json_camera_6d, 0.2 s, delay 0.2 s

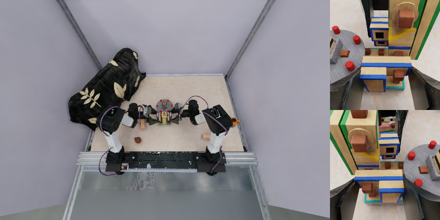R 33 51 990, -99 7 13, 0 -87 49, 63. L -48 54 999, 100 -1 7, 5 87 -48, 63. Camera 979, -2 -48 -88
{"right": {"position": [0.033, 0.051, 0.990], "rotation": [-0.146, -0.484, -0.863, -0.001, -0.872, 0.490], "gripper": 0.063}, "left": {"position": [-0.048, 0.054, 0.999], "rotation": [0.058, -0.486, -0.872, 0.045, 0.874, -0.484], "gripper": 0.063}}

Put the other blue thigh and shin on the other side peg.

{"right": {"position": [0.016, 0.051, 0.977], "rotation": [-0.132, -0.429, -0.894, -0.045, -0.898, 0.438], "gripper": 0.022}, "left": {"position": [-0.032, 0.050, 0.988], "rotation": [0.051, -0.437, -0.898, 0.007, 0.899, -0.437], "gripper": 0.022}}
